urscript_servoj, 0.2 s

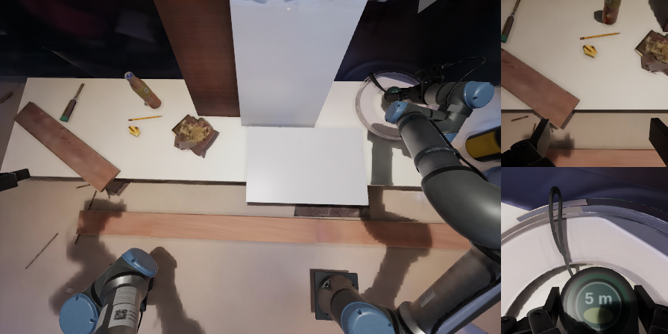R joints -106 -142 -72 -26 110 -32, 825 -679 42, 54 20 -82, 36 -93 0, 68. L joints -44 -54 -111 -85 71 41, 373 469 415, 46 1 -89, 1 -100 0, 88. Camera 310 -87 842, 21 3 -98, 3 -100 -2
servoj([-1.8459, -2.4849, -1.2573, -0.4563, 1.9247, -0.5650]) # right
rq_move(56) # right
servoj([-0.7756, -0.9447, -1.9347, -1.4759, 1.2431, 0.7101]) # left
rq_move(0) # left

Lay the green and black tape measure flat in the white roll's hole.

servoj([-1.8445, -2.5041, -1.2604, -0.4361, 1.9235, -0.5639]) # right
rq_move(173) # right
